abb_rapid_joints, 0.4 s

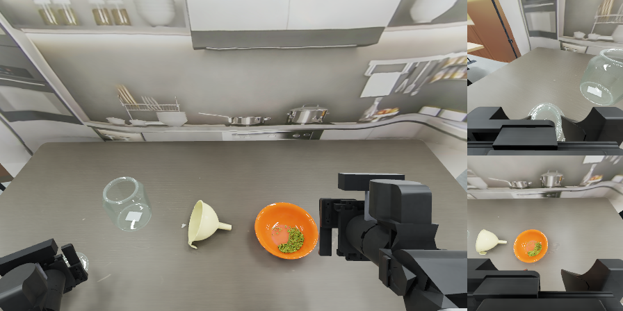R joints -1 73 71 -41 1 0, 338 -230 222, 73 -2 -68, -3 -100 0, 74. L joints 27 92 29 41 -1 1, 355 409 53, 81 44 -39, 46 -89 -3, 60. Camera 94 -16 694, 72 0 -69, -1 -100 0
T_ROB_R: MoveAbsJ [-1.1,73.1,71.1,-41.0,0.6,0.3], vmax, fine, tool0;
T_ROB_R: g_MoveTo 74.0;
T_ROB_L: MoveAbsJ [27.1,92.3,28.8,40.6,-1.1,1.2], vmax, fine, tool0;
T_ROB_L: g_MoveTo 59.5;

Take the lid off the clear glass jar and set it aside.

T_ROB_L: MoveAbsJ [27.2,93.6,26.9,42.2,-0.8,1.8], vmax, fine, tool0;
T_ROB_L: g_MoveTo 18.6;
